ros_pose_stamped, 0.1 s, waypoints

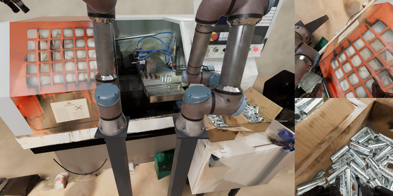R 231 -444 108, -21 -26 -94, -77 64 0, 28. L 121 545 713, 41 -26 -87, 53 85 0, 88. Camera -564 13 732, 84 1 -55, 1 -100 0
right_pose: {position: {x: 0.2313, y: -0.4438, z: 0.1078}, orientation: {x: 0.416, y: -0.893, z: 0.074, w: 0.154}}
right_gripper: {position: 0.0282}
left_pose: {position: {x: 0.1212, y: 0.5445, z: 0.7132}, orientation: {x: 0.269, y: 0.930, z: -0.070, w: 0.240}}
left_gripper: {position: 0.0876}

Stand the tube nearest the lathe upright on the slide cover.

right_pose: {position: {x: 0.2300, y: -0.4449, z: 0.1041}, orientation: {x: 0.417, y: -0.892, z: 0.074, w: 0.155}}
right_gripper: {position: 0.0284}
left_pose: {position: {x: 0.1213, y: 0.5449, z: 0.7129}, orientation: {x: 0.270, y: 0.929, z: -0.070, w: 0.242}}
